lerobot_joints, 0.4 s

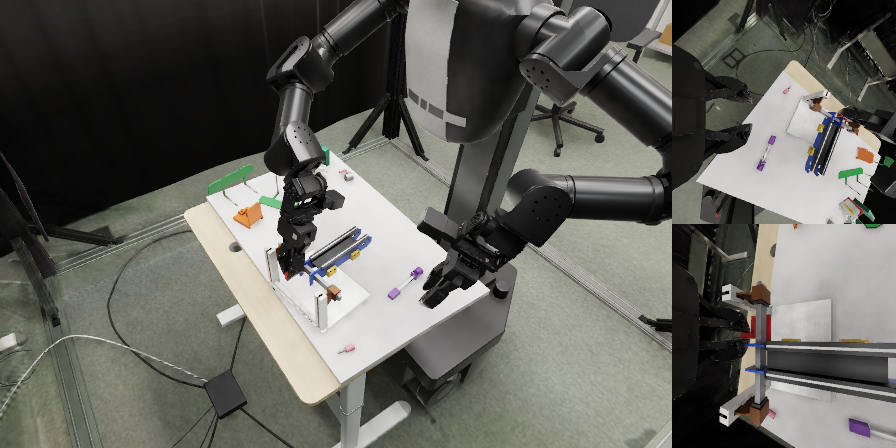R joints -60 -13 81 -63 65 -38 57, 496 -6 101, 28 5 -96, -16 99 0, 12. L joints 27 65 3 -137 30 60 -26, 299 270 174, 25 -35 -90, -82 -58 0, 38. Camera 788 645 964, -40 -59 -70, -83 56 0
{"right_j1.pos": -60.5, "right_j2.pos": -12.6, "right_j3.pos": 81.4, "right_j4.pos": -63.4, "right_j5.pos": 64.8, "right_j6.pos": -38.0, "right_j7.pos": 56.9, "right_grip.pos": 13, "left_j1.pos": 26.6, "left_j2.pos": 64.8, "left_j3.pos": 3.3, "left_j4.pos": -137.1, "left_j5.pos": 29.5, "left_j6.pos": 59.8, "left_j7.pos": -26.3, "left_grip.pos": 41}

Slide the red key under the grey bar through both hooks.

{"right_j1.pos": -60.5, "right_j2.pos": -11.9, "right_j3.pos": 81.4, "right_j4.pos": -62.9, "right_j5.pos": 64.7, "right_j6.pos": -37.9, "right_j7.pos": 57.1, "right_grip.pos": 0, "left_j1.pos": 26.6, "left_j2.pos": 64.8, "left_j3.pos": 3.3, "left_j4.pos": -137.1, "left_j5.pos": 29.5, "left_j6.pos": 59.8, "left_j7.pos": -26.3, "left_grip.pos": 42}
